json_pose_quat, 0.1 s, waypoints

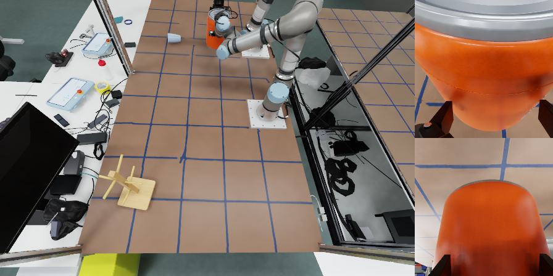R 353 -322 237, 0 74 -67, -100 0 0, 89. L 352 -164 233, 0 -74 -67, -100 -1 1, 89. Camera 464 1126 1010, -4 -48 -88, -100 -1 5
{"right": {"position": [0.353, -0.322, 0.237], "rotation": [0.287, -0.646, 0.647, 0.285], "gripper": 0.089}, "left": {"position": [0.352, -0.164, 0.233], "rotation": [0.287, 0.650, -0.643, 0.286], "gripper": 0.089}}

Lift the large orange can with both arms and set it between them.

{"right": {"position": [0.352, -0.286, 0.238], "rotation": [0.288, -0.644, 0.647, 0.288], "gripper": 0.088}, "left": {"position": [0.352, -0.130, 0.235], "rotation": [0.284, 0.653, -0.641, 0.286]}}
